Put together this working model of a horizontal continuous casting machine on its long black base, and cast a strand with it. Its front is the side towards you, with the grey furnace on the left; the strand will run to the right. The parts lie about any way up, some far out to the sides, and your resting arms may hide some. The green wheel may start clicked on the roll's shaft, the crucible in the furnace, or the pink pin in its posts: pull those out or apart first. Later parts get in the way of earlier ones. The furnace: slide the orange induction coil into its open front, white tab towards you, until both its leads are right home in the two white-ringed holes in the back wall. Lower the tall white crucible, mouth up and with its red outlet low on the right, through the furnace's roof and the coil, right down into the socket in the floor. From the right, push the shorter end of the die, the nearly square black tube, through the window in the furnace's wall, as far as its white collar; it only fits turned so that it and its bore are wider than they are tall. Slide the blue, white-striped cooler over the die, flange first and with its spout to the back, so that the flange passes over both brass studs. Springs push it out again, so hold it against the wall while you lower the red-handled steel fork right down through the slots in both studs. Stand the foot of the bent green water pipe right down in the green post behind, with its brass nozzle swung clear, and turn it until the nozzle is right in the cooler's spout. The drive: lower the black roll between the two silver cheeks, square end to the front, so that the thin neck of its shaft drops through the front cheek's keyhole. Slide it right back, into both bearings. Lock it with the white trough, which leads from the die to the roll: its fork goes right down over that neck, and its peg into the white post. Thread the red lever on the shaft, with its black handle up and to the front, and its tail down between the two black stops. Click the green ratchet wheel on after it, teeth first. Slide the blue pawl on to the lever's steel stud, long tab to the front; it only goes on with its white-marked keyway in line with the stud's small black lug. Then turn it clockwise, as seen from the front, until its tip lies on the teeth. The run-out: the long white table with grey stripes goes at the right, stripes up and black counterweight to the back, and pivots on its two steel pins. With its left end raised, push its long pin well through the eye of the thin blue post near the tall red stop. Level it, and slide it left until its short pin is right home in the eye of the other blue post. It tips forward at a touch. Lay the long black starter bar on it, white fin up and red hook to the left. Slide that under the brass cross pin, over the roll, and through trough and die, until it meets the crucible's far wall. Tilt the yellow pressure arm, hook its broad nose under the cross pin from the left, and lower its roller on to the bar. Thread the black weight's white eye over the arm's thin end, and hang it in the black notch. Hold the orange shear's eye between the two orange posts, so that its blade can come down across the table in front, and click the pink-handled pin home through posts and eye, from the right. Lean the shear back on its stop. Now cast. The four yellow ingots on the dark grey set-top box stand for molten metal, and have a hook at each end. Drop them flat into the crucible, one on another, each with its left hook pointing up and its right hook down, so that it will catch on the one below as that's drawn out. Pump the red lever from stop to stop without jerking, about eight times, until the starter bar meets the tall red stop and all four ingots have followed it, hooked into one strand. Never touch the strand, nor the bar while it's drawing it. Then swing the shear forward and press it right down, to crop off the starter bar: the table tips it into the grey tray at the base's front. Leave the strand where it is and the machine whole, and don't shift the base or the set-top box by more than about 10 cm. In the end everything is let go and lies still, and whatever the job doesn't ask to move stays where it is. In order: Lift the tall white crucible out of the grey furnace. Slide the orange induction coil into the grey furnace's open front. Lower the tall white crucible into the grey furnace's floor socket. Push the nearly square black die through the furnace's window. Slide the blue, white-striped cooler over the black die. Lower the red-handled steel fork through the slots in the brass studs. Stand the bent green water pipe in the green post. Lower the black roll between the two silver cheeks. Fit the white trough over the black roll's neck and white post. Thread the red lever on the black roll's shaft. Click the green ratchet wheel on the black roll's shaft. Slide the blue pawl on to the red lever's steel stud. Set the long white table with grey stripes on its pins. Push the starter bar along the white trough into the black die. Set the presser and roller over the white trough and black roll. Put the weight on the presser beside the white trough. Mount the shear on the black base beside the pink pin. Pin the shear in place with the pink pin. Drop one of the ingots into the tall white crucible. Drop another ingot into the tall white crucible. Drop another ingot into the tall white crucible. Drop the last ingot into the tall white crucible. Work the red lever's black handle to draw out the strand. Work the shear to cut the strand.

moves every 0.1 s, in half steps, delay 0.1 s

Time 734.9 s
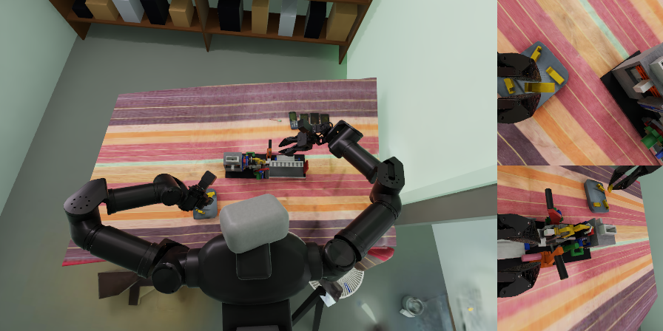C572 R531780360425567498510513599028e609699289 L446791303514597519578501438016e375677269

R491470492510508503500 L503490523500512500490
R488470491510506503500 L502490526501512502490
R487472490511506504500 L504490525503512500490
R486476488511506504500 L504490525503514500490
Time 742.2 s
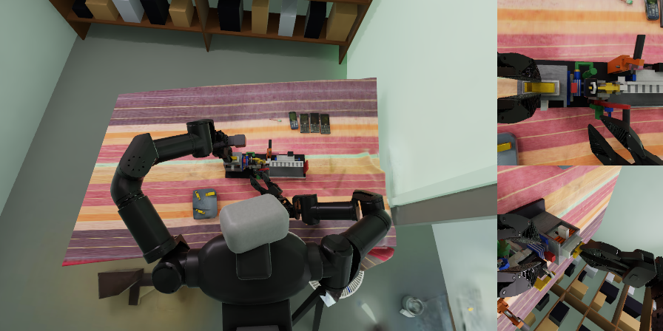C572 R497786332436517575561451562028e608723273 L474779349525597499496500400016e411666300

L499510498
L500504500
hold
hold
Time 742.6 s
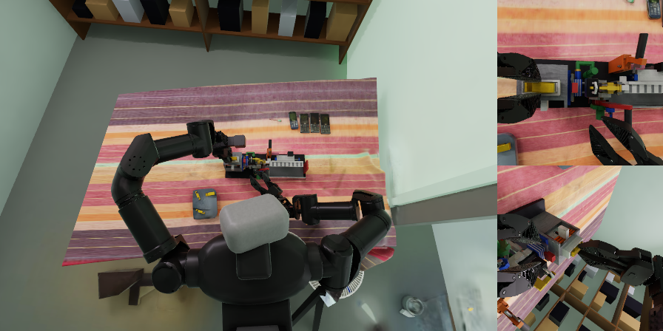C572 R497786332436517575561451562028e608723273 L473781349525597499496500400016e411667300

hold
L500502500500500500514
L500500500500500500508
L500500500500500500506
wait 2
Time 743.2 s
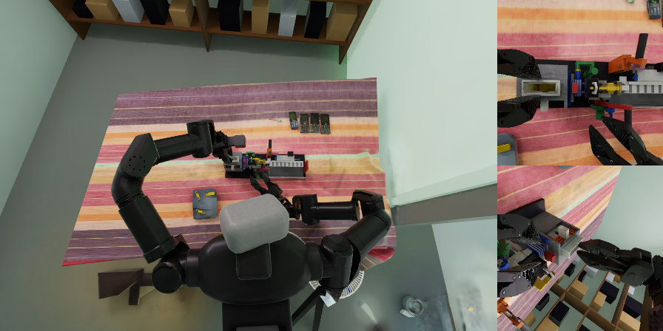C572 R497786332436517575561451562028e608723273 L473781349525597499496500400023e411667300

hold
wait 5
L500488500
L500476500
L499470498
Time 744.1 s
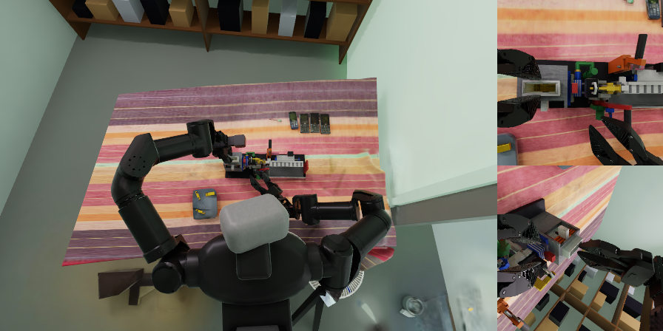C572 R497786332436517575561451562028e608723273 L473779349525597499496500400023e411666300

L502470499
L493482490500498500510
L485492481500498500511
L479498476500496500508
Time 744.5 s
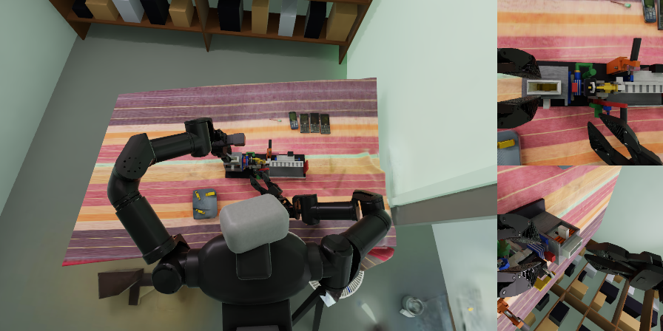C572 R497786332436517575561451562028e608723273 L473775348525597500497501400027e409663299

L478500474
L478500474
L479500476500496500500
L485500484
